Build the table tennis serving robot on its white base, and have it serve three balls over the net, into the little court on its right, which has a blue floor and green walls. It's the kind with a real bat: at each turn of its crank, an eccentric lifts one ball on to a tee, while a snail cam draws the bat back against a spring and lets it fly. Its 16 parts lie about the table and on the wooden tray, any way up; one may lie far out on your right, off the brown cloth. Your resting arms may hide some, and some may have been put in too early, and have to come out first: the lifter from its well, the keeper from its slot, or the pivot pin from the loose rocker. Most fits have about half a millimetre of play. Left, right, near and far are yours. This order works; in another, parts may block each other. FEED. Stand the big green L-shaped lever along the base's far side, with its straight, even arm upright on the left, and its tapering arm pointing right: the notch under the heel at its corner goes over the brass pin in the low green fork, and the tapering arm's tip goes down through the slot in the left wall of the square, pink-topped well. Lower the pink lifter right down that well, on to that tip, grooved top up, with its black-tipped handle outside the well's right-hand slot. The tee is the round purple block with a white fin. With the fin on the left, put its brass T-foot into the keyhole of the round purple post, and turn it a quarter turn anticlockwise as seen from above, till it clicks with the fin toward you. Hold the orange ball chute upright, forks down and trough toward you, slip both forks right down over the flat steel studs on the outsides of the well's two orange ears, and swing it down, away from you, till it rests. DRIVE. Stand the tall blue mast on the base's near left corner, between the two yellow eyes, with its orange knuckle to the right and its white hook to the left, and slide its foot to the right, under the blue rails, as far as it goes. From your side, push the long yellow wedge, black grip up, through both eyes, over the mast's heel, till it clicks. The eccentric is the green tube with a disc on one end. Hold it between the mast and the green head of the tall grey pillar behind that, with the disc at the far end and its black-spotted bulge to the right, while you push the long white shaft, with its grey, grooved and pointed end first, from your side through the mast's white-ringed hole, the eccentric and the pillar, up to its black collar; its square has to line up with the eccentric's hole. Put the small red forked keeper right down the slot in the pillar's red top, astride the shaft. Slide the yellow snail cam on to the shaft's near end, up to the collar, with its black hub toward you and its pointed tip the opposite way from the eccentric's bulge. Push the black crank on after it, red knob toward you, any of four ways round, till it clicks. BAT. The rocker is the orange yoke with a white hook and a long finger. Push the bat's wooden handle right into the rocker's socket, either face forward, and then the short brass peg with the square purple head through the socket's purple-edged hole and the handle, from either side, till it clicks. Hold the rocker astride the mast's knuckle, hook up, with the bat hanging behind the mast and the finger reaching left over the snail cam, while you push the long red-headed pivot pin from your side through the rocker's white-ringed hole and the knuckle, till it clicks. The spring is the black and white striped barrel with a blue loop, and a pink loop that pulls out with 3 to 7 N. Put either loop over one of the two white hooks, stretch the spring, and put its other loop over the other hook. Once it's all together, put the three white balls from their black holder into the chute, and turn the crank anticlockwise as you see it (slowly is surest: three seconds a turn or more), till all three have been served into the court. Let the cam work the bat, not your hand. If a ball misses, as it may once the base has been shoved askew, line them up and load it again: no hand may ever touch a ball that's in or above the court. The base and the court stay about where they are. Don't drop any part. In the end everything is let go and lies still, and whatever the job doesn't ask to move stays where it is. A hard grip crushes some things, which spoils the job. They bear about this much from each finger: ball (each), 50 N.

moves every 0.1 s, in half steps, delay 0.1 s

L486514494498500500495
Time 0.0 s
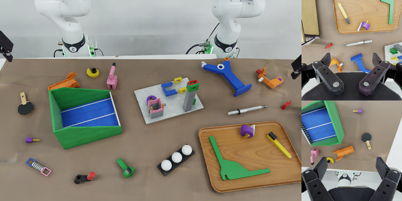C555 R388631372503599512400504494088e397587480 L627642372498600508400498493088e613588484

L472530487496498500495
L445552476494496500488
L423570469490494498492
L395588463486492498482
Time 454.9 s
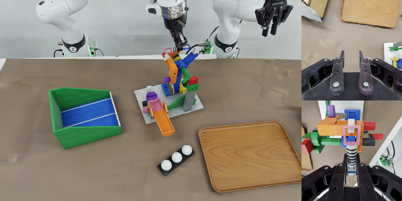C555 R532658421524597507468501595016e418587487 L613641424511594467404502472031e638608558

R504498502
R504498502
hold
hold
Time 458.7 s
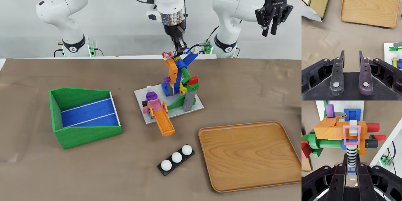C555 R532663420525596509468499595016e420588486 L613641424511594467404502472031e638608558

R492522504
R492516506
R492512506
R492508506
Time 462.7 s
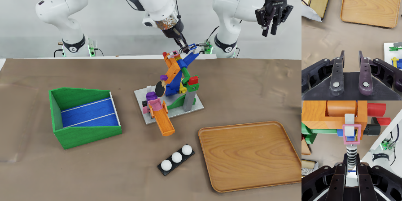C555 R539662424547587515468501595016e416586489 L613641424511594467404502472031e638608558

R536492505
R536490503
R530490501
R522488499
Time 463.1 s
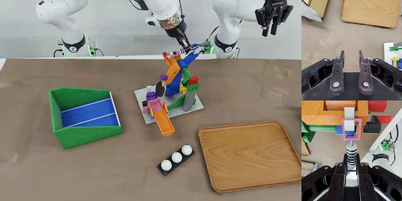C555 R541663425545588516467499595016e417587488 L613641424511594467404502472031e638608558

R518488497
R518486497
R518486497
R522482495502502490490
R528478493505502480490
R528478493505502480490
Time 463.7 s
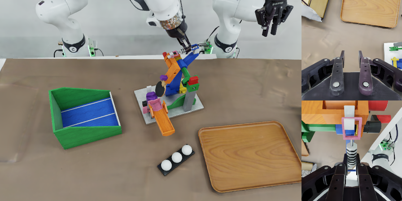C555 R541663425545588517468499595016e418587487 L613641424511594467404502472031e638608558

R524480493505502482490
R520484493500502486490
R520484493500500488490
R520484495498500488490
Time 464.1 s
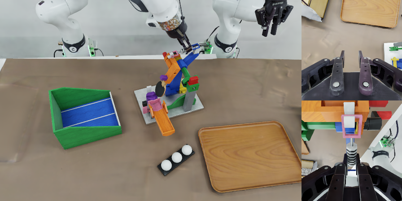C555 R542662425547586518469498595016e418587487 L613641424511594467404502472031e638608558

R520484495498500488490
R520482495498500488490
R520482495500500488490
R522488493498500492490
R524494491496500494490
R522496491
R522502491494500506490
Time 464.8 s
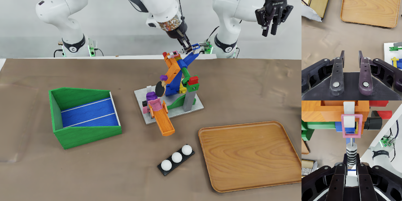C555 R542662425548586518469498595016e418587487 L613641424511594467404502472031e638608558

R520508491491500516490
R520506491491500516490
R522504491491500520490
R500500500500500500490
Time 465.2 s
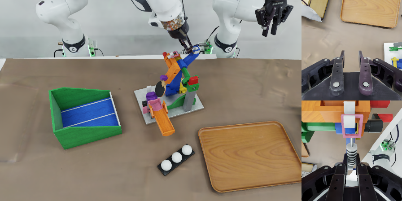C555 R543665425542590515468499595016e419588486 L613641424511594467404502472031e638608558

R500500500500500500490
hold
R500494500
R502494500
